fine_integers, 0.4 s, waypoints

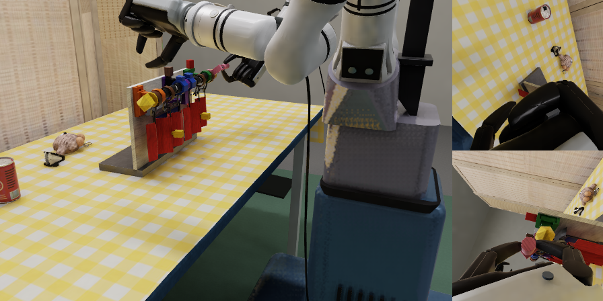R 410 -191 215, 66 73 18, 26 1 -97, 14, tips -7 81 131, -5 120 138, -14 89 85, -32 88 81, -51 93 79. L 346 302 301, 57 -16 -81, 71 -41 58, 27, tips 13 71 133, 16 121 140, 20 86 84, 37 87 77, 55 94 72. Camera -49 878 391, 36 -86 -35, -92 -39 0
40968,-19097,21515,-13774,3916,-7674,1418,-742,8084,13119,-522,11980,13767,-1387,8862,8548,-3188,8800,8114,-5110,9347,7882,34565,30246,30090,22389,13610,5785,2721,1349,7060,13348,1551,12095,13990,2019,8614,8378,3740,8738,7726,5548,9410,7247

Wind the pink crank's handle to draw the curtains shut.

40378,-18983,20606,-13737,3843,-7648,0,-743,8054,13129,-520,11956,13757,-1385,8862,8541,-3188,8800,8113,-5107,9348,7868,34561,30195,30066,22431,13502,5791,3106,1344,7190,13314,1551,11982,13951,2019,8614,8377,3739,8738,7725,5551,9409,7255
